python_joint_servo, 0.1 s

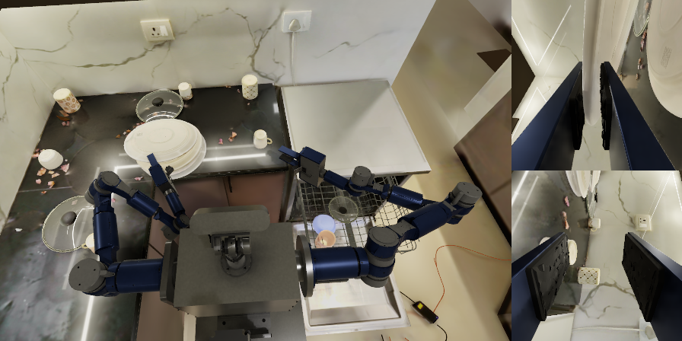R joints -27 24 12 -127 1 13 -16, 461 -178 140, 66 74 -14, 9 10 99, 40. L joints -2 73 49 -125 -9 134 -57, 488 348 120, 88 47 8, 9 -1 -100, 8. Camera -167 -45 1032, 53 -2 -85, -6 -100 -1
right.servo_j([-0.472, 0.425, 0.202, -2.208, 0.016, 0.221, -0.282])
right.gripper.move(0.040)
left.servo_j([-0.034, 1.282, 0.850, -2.175, -0.164, 2.340, -0.987])
left.gripper.move(0.008)

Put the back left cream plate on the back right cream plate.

left.servo_j([0.036, 1.350, 0.832, -2.100, -0.183, 2.369, -1.013])
left.gripper.move(0.000)
